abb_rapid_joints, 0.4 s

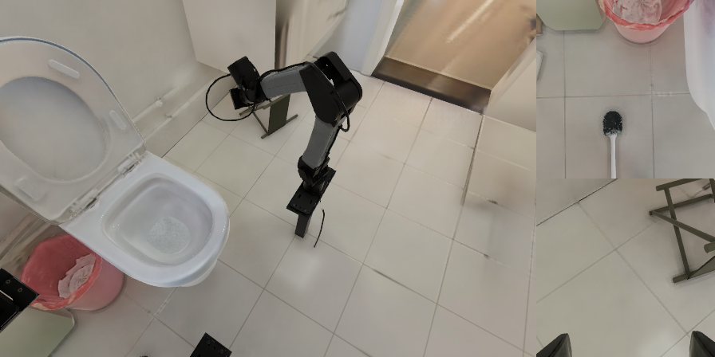R joints -15 84 47 -8 17 14, 366 -455 491, 58 -45 -68, -59 -80 3, 53. L joints 12 77 99 -85 5 12, 273 355 681, 46 1 -89, -1 -100 -2, 98. Camera -123 174 1166, 29 -47 -84, -85 -52 0
T_ROB_R: MoveAbsJ [-14.8,84.3,47.4,-8.5,16.9,14.2], vmax, fine, tool0;
T_ROB_R: g_MoveTo 53.2;
T_ROB_L: MoveAbsJ [12.3,77.2,98.9,-84.9,5.1,12.2], vmax, fine, tool0;
T_ROB_L: g_MoveTo 98.2;

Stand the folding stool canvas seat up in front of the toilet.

T_ROB_R: MoveAbsJ [-15.2,91.0,42.1,11.2,24.0,19.8], vmax, fine, tool0;
T_ROB_R: g_MoveTo 51.8;
